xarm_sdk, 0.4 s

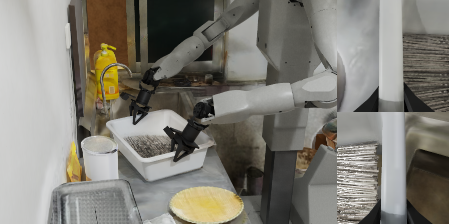R 712 54 108, 42 34 -84, 37 -91 -18, 24. L 563 415 108, 53 5 -85, 37 -91 18, 23. Base. Camera 711 1948 910, -8 -93 -37, -100 8 0
right.set_servo_cartesian([711.6, 53.9, 107.9, -168.2, -30.6, 16.3])
right.set_gripper_position(225)
left.set_servo_cartesian([562.7, 415.5, 108.4, 167.9, -30.1, 28.1])
left.set_gripper_position(218)
base.move(0.0, 0.0, 0.0)

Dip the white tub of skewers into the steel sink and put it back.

right.set_servo_cartesian([720.9, 57.2, 113.9, -168.1, -32.0, 16.2])
right.set_gripper_position(0)
left.set_servo_cartesian([570.9, 420.3, 112.7, 167.5, -31.8, 29.4])
left.set_gripper_position(0)
